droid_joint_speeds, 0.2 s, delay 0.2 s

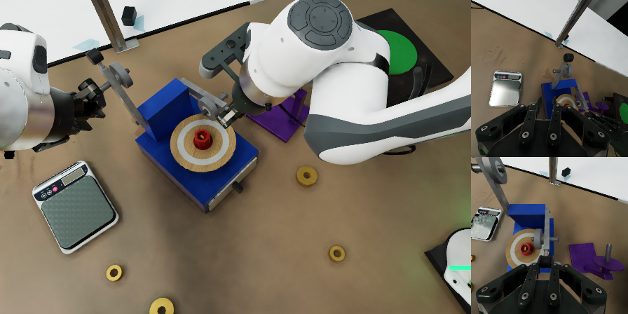R joints 15 6 23 -133 -23 159 35, 481 -151 206, 36 13 -92, 36 -93 1, 23. L joints -21 2 -21 -124 14 154 -66, 509 103 316, 42 -26 -87, 17 -92 36, 30. Camera 136 4 788, 39 -18 -90, -42 -91 0

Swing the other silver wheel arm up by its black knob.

[-0.02, -0.05, 0.00, 0.15, 0.09, -0.07, -0.10, 1.00, 0.12, 0.12, -0.06, 0.14, -0.92, -0.25, 0.95, 0.67]
